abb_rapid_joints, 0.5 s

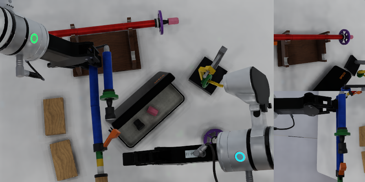R joints 4 99 -103 -122 -97 -69 215, 221 9 245, 12 86 -49, -1 -49 -87, 32. L joints -60 -90 99 61 98 89 154, 399 60 222, 0 -50 -86, -10 -86 50, 15. Camera 152 22 924, 25 -4 -97, -16 -99 0
T_ROB_R: MoveAbsJ [4.4,99.4,-102.6,-121.5,-96.9,-69.4,215.4], vmax, fine, tool0;
T_ROB_R: g_MoveTo 31.6;
T_ROB_L: MoveAbsJ [-59.9,-90.3,99.3,61.0,98.3,88.7,153.5], vmax, fine, tool0;
T_ROB_L: g_MoveTo 14.7;

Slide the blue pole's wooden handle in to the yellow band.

T_ROB_R: MoveAbsJ [-0.6,102.4,-108.1,-125.9,-103.1,-67.9,216.4], vmax, fine, tool0;
T_ROB_R: g_MoveTo 32.4;
T_ROB_L: MoveAbsJ [-59.9,-90.2,99.5,60.2,98.0,88.6,156.6], vmax, fine, tool0;
T_ROB_L: g_MoveTo 0.0;
